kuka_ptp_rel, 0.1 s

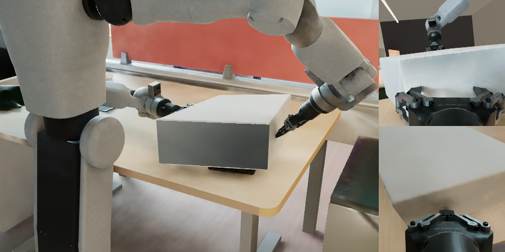R joints -58 -1 -11 74 46 26 -68, 325 -489 123, 18 65 -74, 97 -26 1, 0. L joints 40 -74 28 -67 -27 -22 55, 339 -234 115, -21 -98 -2, -97 21 -13, 102. Camera -725 -808 594, 80 47 -38, 50 -86 -1

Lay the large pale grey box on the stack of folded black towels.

R: PTP_REL {A1 -0.01, A2 -0.04, A3 -0.02, A4 -0.22, A5 -0.19, A6 0.30, A7 0.13}
L: PTP_REL {A1 0.02, A2 0.16, A3 -0.02, A4 0.06, A5 -0.10, A6 -0.23, A7 0.10}
